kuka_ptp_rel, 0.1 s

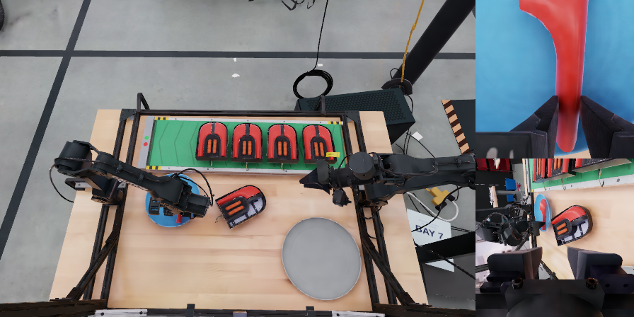R joints 3 37 31 -26 2 -88, -4 -199 203, 1 86 -50, -1 -50 -86, 36. L joints -12 97 57 -55 -1 -100, -57 209 43, 3 8 -100, -3 -100 -8, 16. Camera -299 3 1034, 41 1 -91, 1 -100 0

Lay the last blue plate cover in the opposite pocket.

R: GRIP(36.0)
L: GRIP(10.5)
